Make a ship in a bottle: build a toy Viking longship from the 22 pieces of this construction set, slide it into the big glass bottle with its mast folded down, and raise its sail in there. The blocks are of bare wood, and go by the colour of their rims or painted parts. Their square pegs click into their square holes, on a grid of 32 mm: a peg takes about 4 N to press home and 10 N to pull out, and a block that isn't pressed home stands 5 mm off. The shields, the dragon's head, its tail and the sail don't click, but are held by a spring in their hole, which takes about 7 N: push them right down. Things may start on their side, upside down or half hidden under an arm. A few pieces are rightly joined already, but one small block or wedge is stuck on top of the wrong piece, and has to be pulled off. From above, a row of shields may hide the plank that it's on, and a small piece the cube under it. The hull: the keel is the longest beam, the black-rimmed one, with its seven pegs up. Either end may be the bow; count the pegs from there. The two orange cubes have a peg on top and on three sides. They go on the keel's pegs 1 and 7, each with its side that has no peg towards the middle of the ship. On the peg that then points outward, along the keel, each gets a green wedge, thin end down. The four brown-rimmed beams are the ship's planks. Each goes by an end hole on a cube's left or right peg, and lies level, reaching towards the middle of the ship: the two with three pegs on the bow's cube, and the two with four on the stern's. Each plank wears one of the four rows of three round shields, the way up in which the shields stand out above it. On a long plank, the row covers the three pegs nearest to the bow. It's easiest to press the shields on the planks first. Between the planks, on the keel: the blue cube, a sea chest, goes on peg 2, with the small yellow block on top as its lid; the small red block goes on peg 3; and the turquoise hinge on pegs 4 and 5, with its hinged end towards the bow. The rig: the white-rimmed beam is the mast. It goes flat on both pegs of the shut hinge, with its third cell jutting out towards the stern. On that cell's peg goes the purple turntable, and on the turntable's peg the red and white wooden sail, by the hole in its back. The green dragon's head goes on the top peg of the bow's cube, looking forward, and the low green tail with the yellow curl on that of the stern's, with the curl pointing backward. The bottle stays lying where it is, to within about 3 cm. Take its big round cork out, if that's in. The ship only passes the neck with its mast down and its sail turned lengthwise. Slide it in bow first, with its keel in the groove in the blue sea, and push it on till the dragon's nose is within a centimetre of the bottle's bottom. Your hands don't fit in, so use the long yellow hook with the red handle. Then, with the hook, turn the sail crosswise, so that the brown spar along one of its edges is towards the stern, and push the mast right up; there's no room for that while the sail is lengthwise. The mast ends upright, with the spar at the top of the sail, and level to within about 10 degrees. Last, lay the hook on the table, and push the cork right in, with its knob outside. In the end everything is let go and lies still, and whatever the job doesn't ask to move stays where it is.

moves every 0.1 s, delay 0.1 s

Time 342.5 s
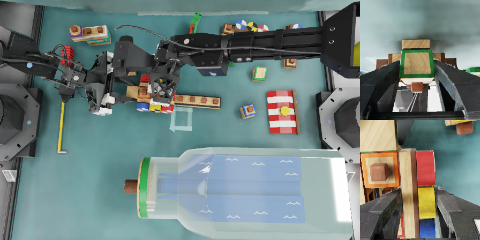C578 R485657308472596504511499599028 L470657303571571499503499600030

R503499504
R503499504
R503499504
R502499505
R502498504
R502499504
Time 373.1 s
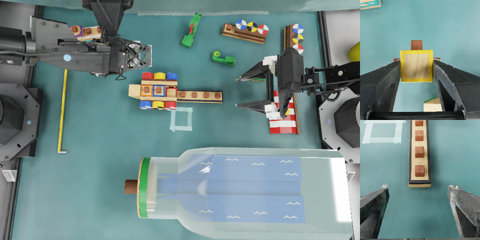C578 R539650300414551502503500600062 L468637322501588547600501496030

L566481474486545500490
L574493472488550497490
L576495472490551495490
L578491473494551490490
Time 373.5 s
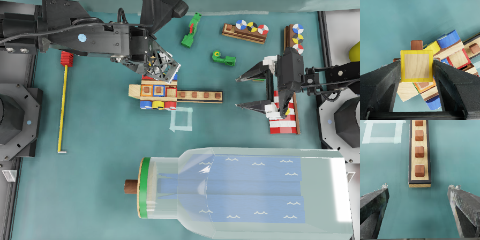C578 R539650300414551502503500600062 L488633313517595526582501442030

L578487474497550487490
L577483476501549484490
L576480476504548481490
L564488481505538481490
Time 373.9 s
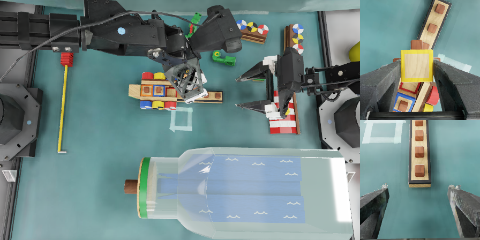C578 R539650300414551502503500600062 L515633303539592503520494402030

L551497485505527483490
L533508491503514488490
L520514495500505492490
L511511498499501494490
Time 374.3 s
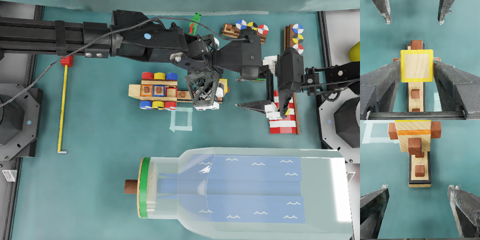C578 R539650300414551502503500600062 L526638300549587496497498400030

L506509501499500496490
L504506503499499497490
L503504505499498497490
L503499502499499497490
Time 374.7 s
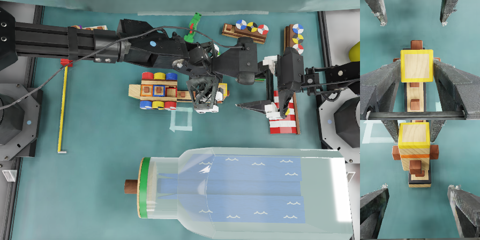C578 R539650300414551502503500600062 L526645301549587495497497400030

L504494501
L506489500500500497490
L505490499500500497490
L506488499500500497490
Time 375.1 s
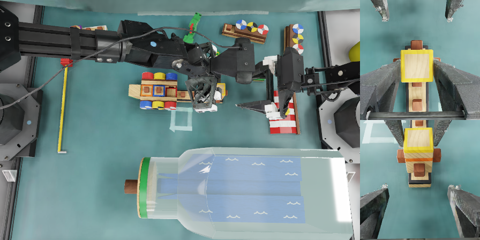C578 R539650300414551502503500600062 L526647301549587495497496400030

L506487499500500496490
L506488499500500496490
L506489499500500497490
L504491499
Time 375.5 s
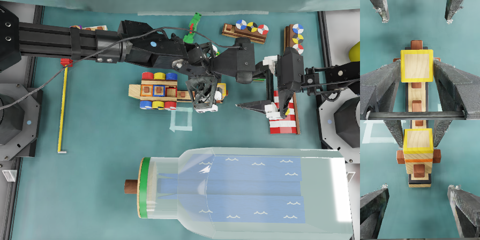C578 R539650300414551502503500600062 L526647301550587495498496400030

L504490499
L502493499
L501494499
L501495499
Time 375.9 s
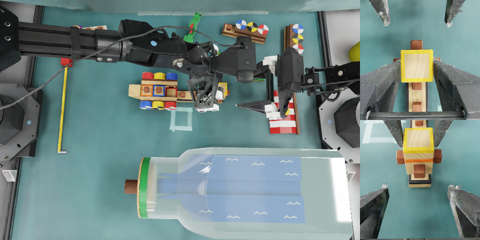C578 R539650300414551502503500600062 L527646301550586495498496400030

L500497500
L500498500
hold
hold
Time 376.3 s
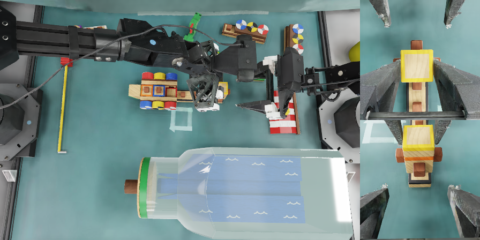C578 R539650300414551502503500600062 L527645301551586495498496400030

hold
L500504500
L501506501
L501508501
L499511500
L499511500
L497512500
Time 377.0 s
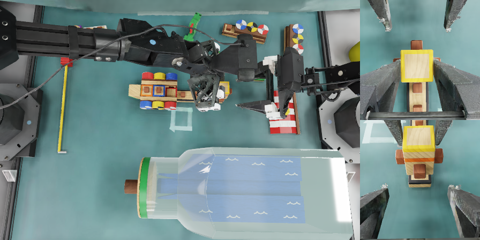C578 R539650300414551502503500600062 L528644301553585495497496400030

L497512500
L497512499
L497512499
L496513499
L497512499
L496511500
L497509500
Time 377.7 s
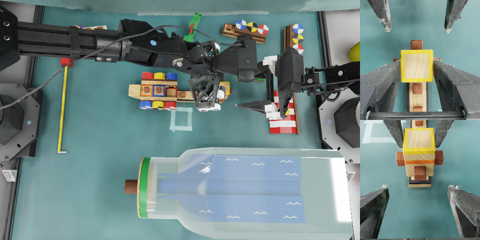C578 R539650300414551502503500600062 L528645301553585495497496400030

L498506500
L499502500
hold
hold
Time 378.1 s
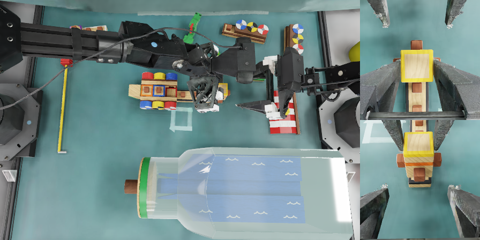C578 R539650300414551502503500600062 L527647301551586495497496400030

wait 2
L500501500
L499504500
L500505500
L500506500501501500490
L500507500
L500507500
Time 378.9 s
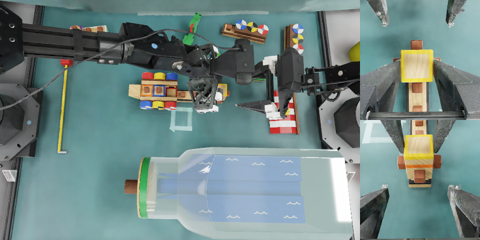C578 R539650300414551502503500600062 L527649301551586496497497400030

L499508500
L498507500500500501490
L497510499
L496511500500500502490
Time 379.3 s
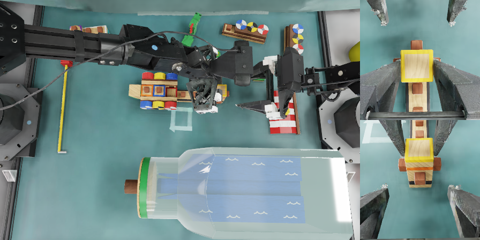C578 R539650300414551502503500600062 L527650302552585496497497400030

L495513500500500503490
L494514499499500504490
L493515499499501504490
L492517498499501505490
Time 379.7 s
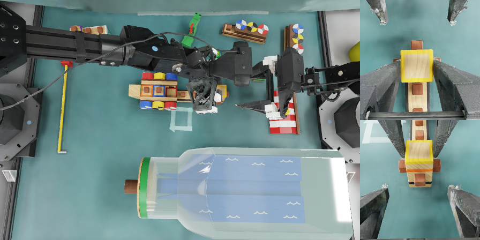C578 R539650300414551502503500600062 L527650302552585496497497400030

L491520498499501505490
L490522499499500506490
L488524498499500506490
L500500500500500500490
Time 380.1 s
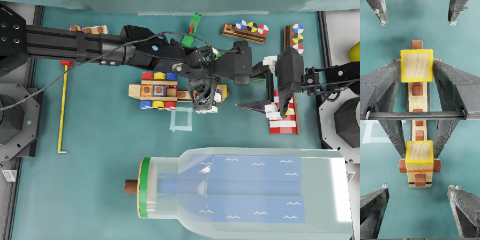C578 R539650300414551502503500600062 L527651302552585495497497400030

L500500500
L498503500
L498503500
R493503501 L498503499
R486505502499500502500 L498503499
R473512502 L498503500
R464517503 L498503499
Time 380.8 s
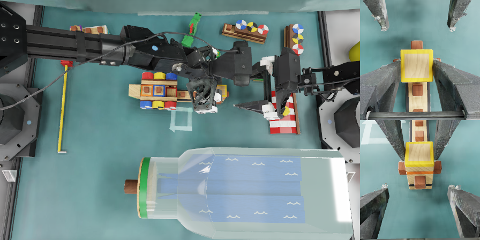C578 R536653301413550502503501600062 L527651302552585495497497400030

R467516501 L498503499
R473512501 L498503499
R483507502 L498503499
R490503502 L497503500
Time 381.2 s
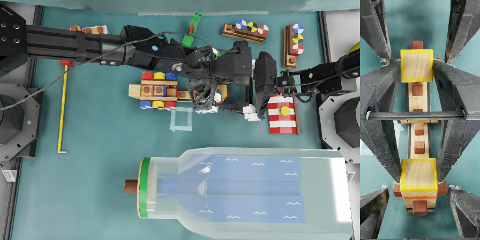C578 R527658301413550502503502600062 L527651302552585495497497400030

R494500502 L498503499
R496499501 L498503499
R496499501 L498503500
R496499501 L498503500
R496499501 L498503499
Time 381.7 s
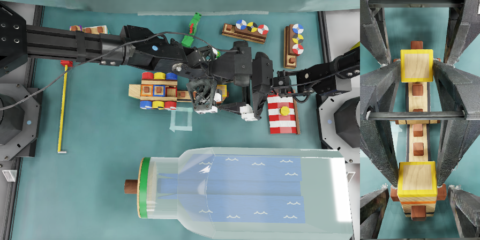C578 R527658301413550502503502600062 L527651302552585495497497400030

R497499500 L498503500
R498499500501499500460 L498503500
R499500500500499500460 L498503500
R500500500500500500460 L498503500
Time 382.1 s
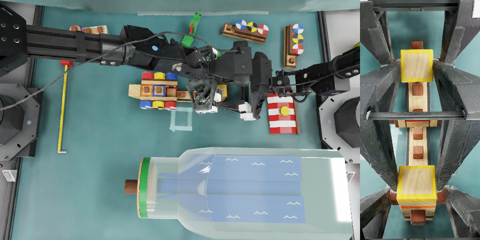C578 R526658301413549502503501600053 L527651302552585495497497400030

R500500500500500500460 L498503499
R500500500500500500460 L498503500
L498503500
L498503499
L498503500
L498503499
L498503500
L498503499
L498503500
L497504500
L498503499
R502503500 L498503499
R503505500 L498503500
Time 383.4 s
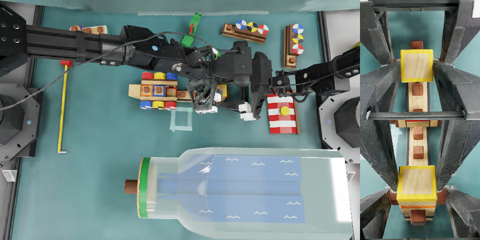C578 R526658301413549502503501600053 L527651302552585495497497400030

R504507499 L499499500
R505509499 L500496500
R506509499 L502490501
R507509499 L506482502
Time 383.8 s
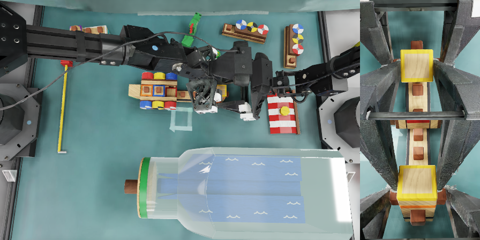C578 R525658301412547502502501600052 L527651302551586495497496400030

R507509499499501497490 L508476501
R507507500500501497490 L509471502
R509509499500500496490 L509469501500500497490
R510510499499500495490 L510467501500500496490
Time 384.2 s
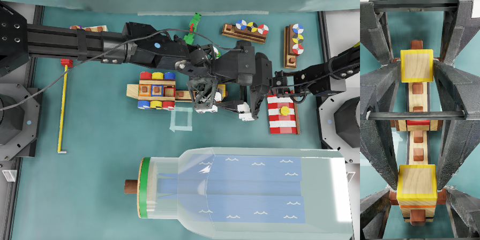C578 R524657301411545502502501600052 L526650302547588495496496400030

R510511500499500495490 L512467502501499494490
R510511500499501494490 L512466503501499494490
R509509500499501495490 L512464502501500493490
R510510499499501494490 L513462502501500492490
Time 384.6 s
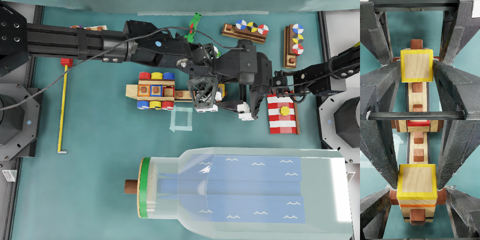C578 R524656301410545502502500600052 L526649302545589494497495400030

R509508500499501495490 L513463502501500492490
R507505500499501495490 L513464501501500492490
R506504500498501495490 L513463501501500492490
R506504500498501496490 L513463501501500492490
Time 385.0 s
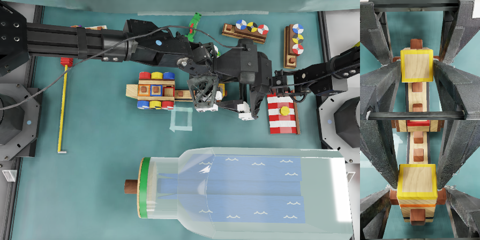C578 R524656301411546502502500600052 L526649302545589494497495400030

R506506500498501496490 L513464502501499492490
R506505500499501497490 L513464502501499492490
R506506500499500497490 L512466502501499492490
R506507499499500497490 L512468502501500492490
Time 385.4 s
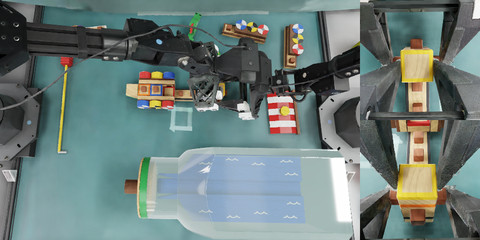C578 R524656301411546502502500600052 L526648302544590494497495400030

R506507499499500497490 L511469502501500492490
R506508499499501496490 L511469501501500492490
R506508498499501496490 L511470501501500492490
R505506499499500497490 L511471501501499492490
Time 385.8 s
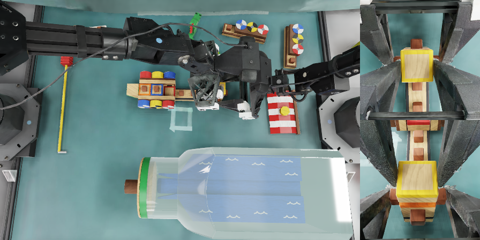C578 R525656302412548502503500600052 L528642302548587495497496400030

R504503498 L497507499
R503502500 L491530498499500508490
R503502500 L491530498499500508490
R503501500 L493527498499500506490
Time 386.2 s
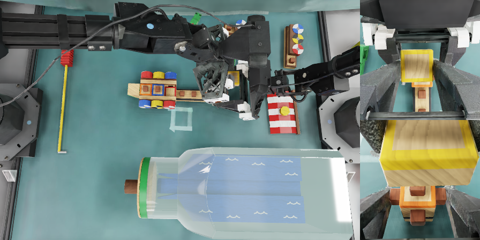C578 R525657301413549502502500600052 L531633303555583496497497400030

R502501500 L495519498499500504490
L497510498
L499504499
L499503499
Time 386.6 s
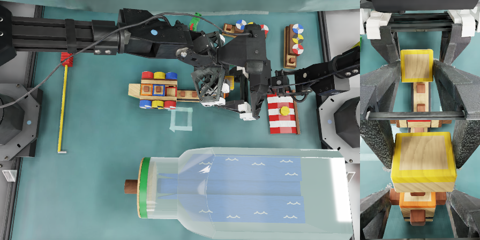C578 R525657301413549502502500600052 L529638303552585495497497400030

hold
hold
hold
hold
R500500500500500500514 L496489500
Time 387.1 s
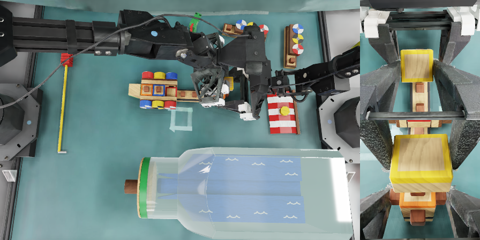C578 R525657301413549502502500600052 L529639302552586495497496400030

R500500500500500500512 L492479501
R509494500500500500509 L478478502
R516488501 L466476503500501498490
R518471505501501505500 L454479503501501497490
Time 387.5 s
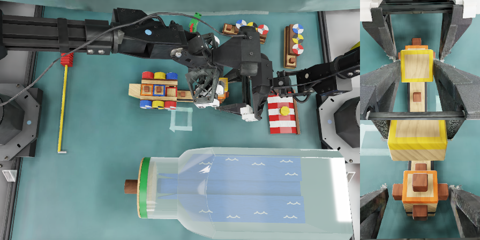C578 R529657300414551501501501600063 L522637301549587494495495400030

R517459509503502508500 L446483507501500496490
R505439514507503515500 L440488507501500496490
R495427518510504520500 L437493506500499497490
R492430536508512515495 L443499504
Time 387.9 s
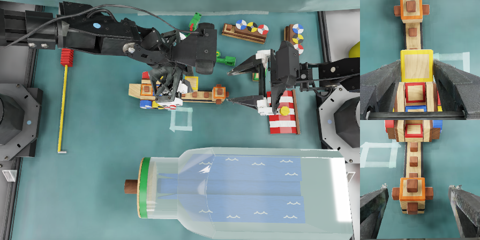C578 R532643303409540505504497600063 L505635301551586493493496400030

R493441552503520508495 L449504502
R500465569495530497494 L466514502
R508485576487535489500 L480521503501498499490
R518503567479537484500 L490521505
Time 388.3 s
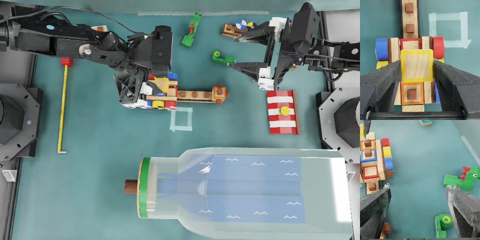C578 R532628320412538528530497595057 L489638301552585493494496400030

R526511558475537482500 L495517507
R529512539471534483495 L497516507
R530511527468533484495 L497515508500498501490
R529507510466530485500 L497512507
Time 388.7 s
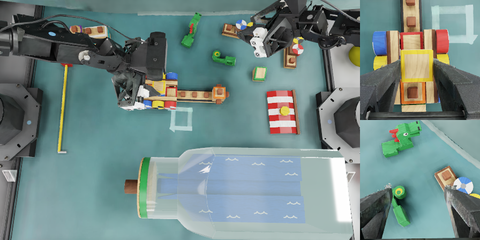C578 R544635339446572543573515567052 L488643302553584495494497400030

R527504499464527486500 L497508506
R523496485462524488500 L497506505
R519489477461522489500 L497505505
R513482469459519490500 L497505504
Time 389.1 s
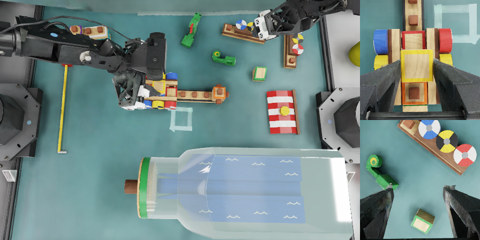C578 R553637337469593521591522535051 L488643302554584495495497400030

R510478464458517490500 L497505504
R505488469458514487500 L499503504
R500499476459512485500 L498503502
R497517490470508486500
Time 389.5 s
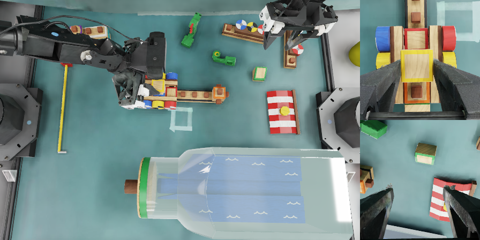C578 R558635325486596476599515503051 L487644303553585495496497400030

R496530501480505489500
R496533504489503493500
R497530502493503496500
R495520501497501499500
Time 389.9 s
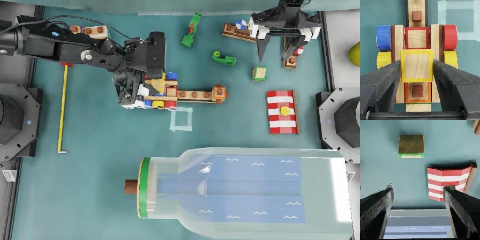C578 R559648323498588452600500494051 L487645303553585495496497400030

R495514500
R496510498
R496508498
R496504498
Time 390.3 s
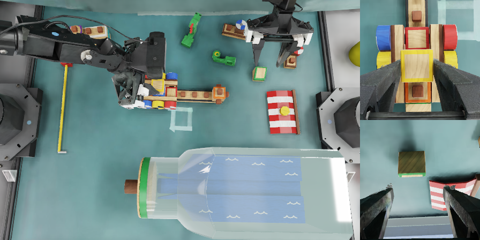C578 R558652323498587451600498493051 L487645303553585495496497400030

R496500498
R497498498
R497497499
R496497499
R497497499
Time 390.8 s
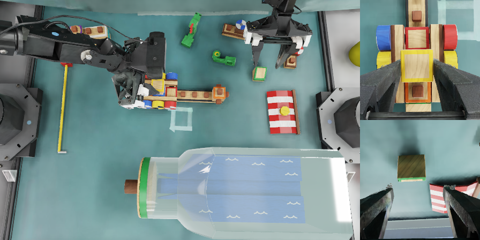C578 R558653323498587451600498492051 L487645303553585495496497400030

R497497500
R497498501
R497498501
R498498501
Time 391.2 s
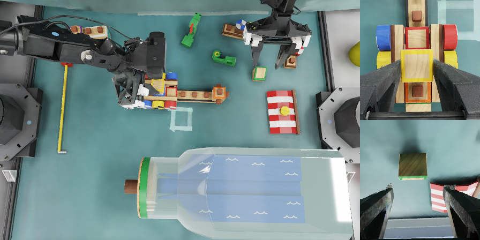C578 R558653322498587451600499493051 L487645303553585495496497400030

R499498502
R499499502
hold
hold
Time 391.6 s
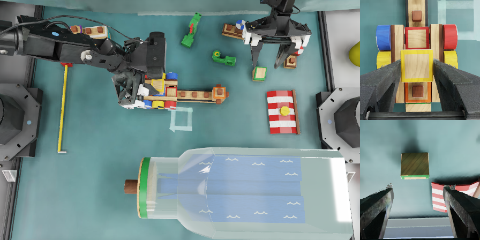C578 R558653322497587451600500494051 L487645303553585495496497400030

hold
L501503500
L500507500
L500508500
L499507500
L499505500
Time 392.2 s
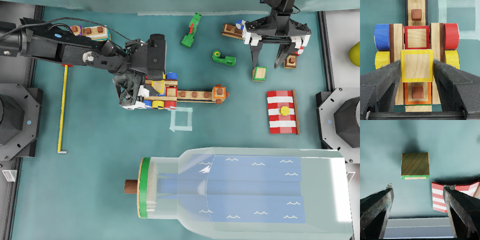C578 R558653323497587451600500494051 L487647303553585495496497400030

L500502500
hold
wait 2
L500502500
L500503500
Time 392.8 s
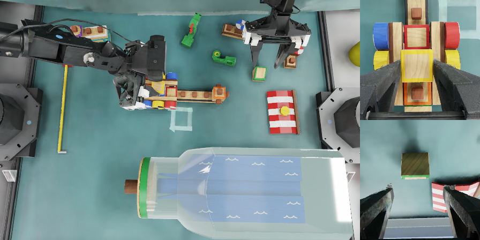C578 R558653323497587451600500494051 L487648303553585495496497400030

L499505499499500501490
L500505499
L500507500
L500507500
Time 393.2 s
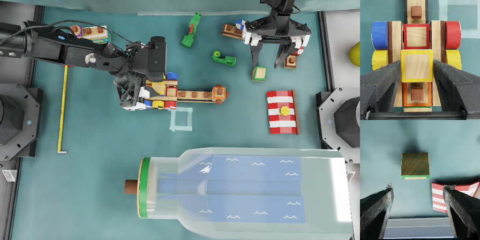C578 R558653323497587451600500494051 L487649303552585495496497400030

L499508499499501502490
L497510499
L500500500500500500490
L500500500
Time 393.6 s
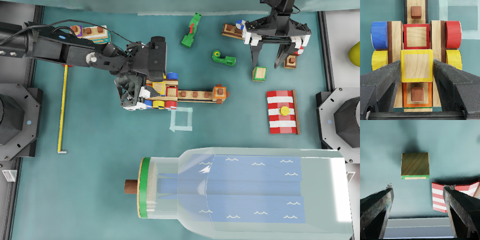C578 R558653323497587451600500494051 L487649303553585495496496400030

L499502500
L499502500
L499504500500500502490
L498505499500501503490
L497507499500501504490
L496510498500501504490
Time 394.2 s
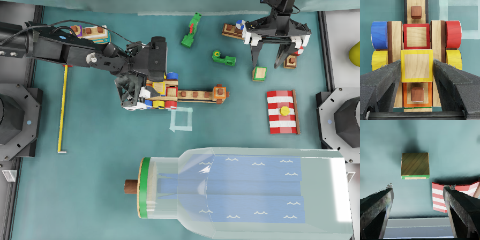C578 R558653323497587451600500494051 L488649303552585495496496400030

L494512497499501505490
L493514497499501505490
L492516496499501505490
L491517496499501505490
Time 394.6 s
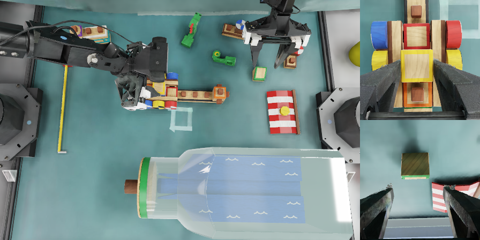C578 R558653323497587451600500494051 L488649303552585495496497400030

L489519495498501506490
L488521495498501506490
L487523494498502507490
L485526493498502508490
L484527492498502508490
L483529493498502509490
